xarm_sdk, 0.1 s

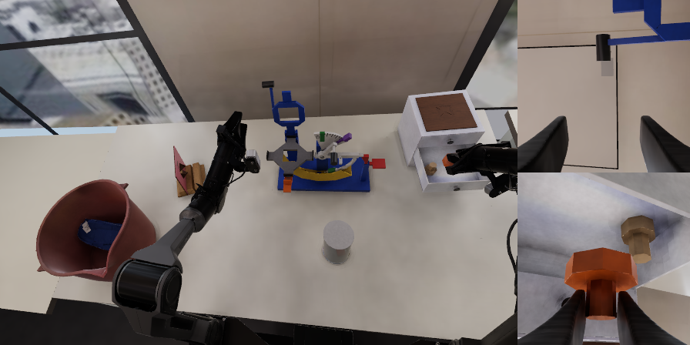R 485 -350 152, 58 32 -75, -48 88 0, 19. L 482 216 323, 96 -23 14, 14 2 -99, 52. Camera -6 1 892, 50 22 -84, 12 -98 -18
right.set_servo_cartesian([485.0, -349.9, 151.5, 179.9, 41.7, -151.6])
right.set_gripper_position(166)
left.set_servo_cartesian([481.9, 216.4, 322.8, -82.1, 2.8, -103.1])
left.set_gripper_position(444)

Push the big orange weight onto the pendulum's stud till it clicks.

right.set_servo_cartesian([485.1, -349.0, 151.7, 180.4, 41.6, -151.1])
right.set_gripper_position(0)
left.set_servo_cartesian([482.1, 216.4, 322.9, -82.1, 2.8, -103.1])
left.set_gripper_position(440)
